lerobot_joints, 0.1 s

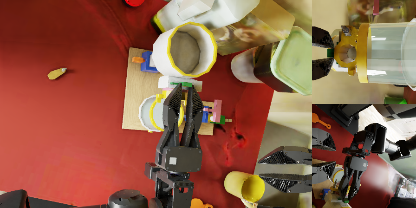R joints -132 -56 129 -105 -61 -3 70, 384 -106 344, -26 63 -73, 87 47 10, 23. L joints -22 24 -62 -117 -156 -11 -80, 494 53 247, 98 21 4, -21 98 0, 20. Camera 366 336 868, 12 -35 -93, 28 -89 37
{"right_j1.pos": -131.6, "right_j2.pos": -56.0, "right_j3.pos": 128.8, "right_j4.pos": -105.2, "right_j5.pos": -60.6, "right_j6.pos": -3.3, "right_j7.pos": 69.6, "right_grip.pos": 24, "left_j1.pos": -22.1, "left_j2.pos": 24.2, "left_j3.pos": -62.1, "left_j4.pos": -117.0, "left_j5.pos": -155.8, "left_j6.pos": -11.1, "left_j7.pos": -80.1, "left_grip.pos": 21}

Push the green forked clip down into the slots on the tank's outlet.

{"right_j1.pos": -131.6, "right_j2.pos": -56.0, "right_j3.pos": 128.8, "right_j4.pos": -105.2, "right_j5.pos": -60.6, "right_j6.pos": -3.3, "right_j7.pos": 69.6, "right_grip.pos": 25, "left_j1.pos": -22.0, "left_j2.pos": 24.2, "left_j3.pos": -62.2, "left_j4.pos": -116.6, "left_j5.pos": -156.0, "left_j6.pos": -10.8, "left_j7.pos": -80.0, "left_grip.pos": 38}
